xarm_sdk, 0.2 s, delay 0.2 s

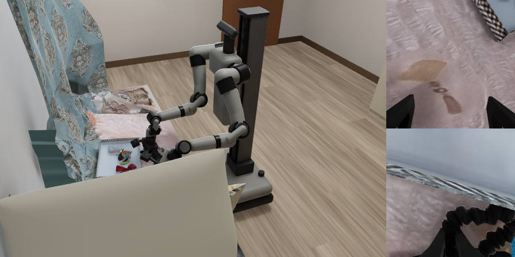R 501 -1 16, 21 1 -98, 8 -100 0, 8. L 561 298 121, 49 -42 -76, -66 -75 -1, 62. Base. Camera 786 1516 1242, -29 -77 -56, -94 35 0
right.set_servo_cartesian([501.2, -1.2, 15.6, 179.8, -12.0, 4.8])
right.set_gripper_position(76)
left.set_servo_cartesian([560.8, 298.4, 121.4, -179.5, -40.2, -41.8])
left.set_gripper_position(581)
base.move(0.0, 0.0, 0.0)

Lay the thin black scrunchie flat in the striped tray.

right.set_servo_cartesian([504.3, 1.8, 55.1, 179.3, -18.4, 10.4])
right.set_gripper_position(50)
left.set_servo_cartesian([561.0, 298.4, 121.5, -179.4, -40.2, -41.8])
left.set_gripper_position(596)
